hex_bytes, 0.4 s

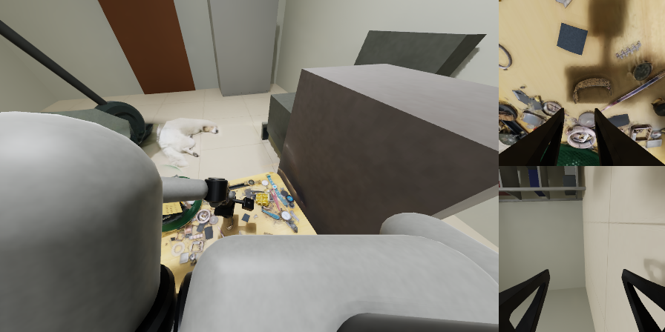R 512 751 -312, 1 11 -99, 1 99 11, 89. L -89 566 275, -1 100 2, -9 2 -100, 36. Base. Camera 629, 0 71 70, 100 -1 0

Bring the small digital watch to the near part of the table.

8008008008008008000246845257F781B7F36BA999800800800
